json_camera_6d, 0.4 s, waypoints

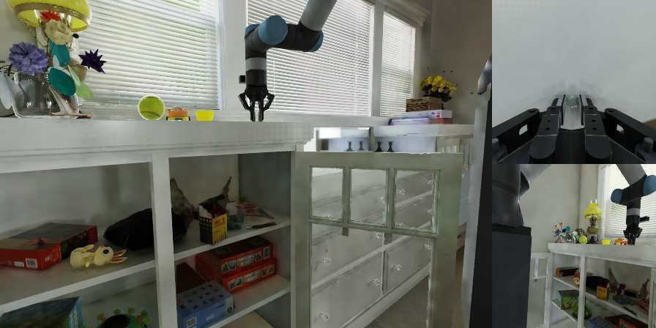R 39 -167 931, 2 99 10, 97 -5 24, 18. Camera 349, -2 -99 -11
{"arm": {"position": [0.039, -0.167, 0.931], "rotation": [-0.239, -0.095, 0.966, 0.971, -0.046, 0.235], "gripper": 0.018}}

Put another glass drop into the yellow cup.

{"arm": {"position": [0.031, -0.219, 0.922], "rotation": [-0.239, -0.098, 0.966, 0.971, -0.047, 0.235], "gripper": 0.000}}
